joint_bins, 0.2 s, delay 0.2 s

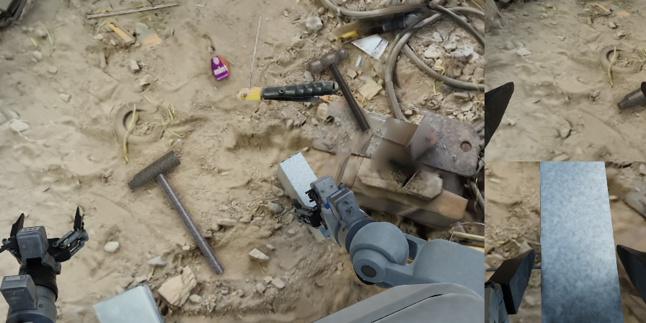R joints -85 54 -7 110 44 -25 38, 291 -151 96, 55 8 -83, 13 -99 -1, 73. L joints 93 -64 -46 -107 -17 22 23, 431 332 237, 80 -23 -55, -27 -96 0, 101. Camera 153 61 1332, 20 -8 -98, -39 -92 0

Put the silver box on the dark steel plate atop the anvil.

128 128 128 128 128 128 128 172 128 128 128 128 128 128 128 255
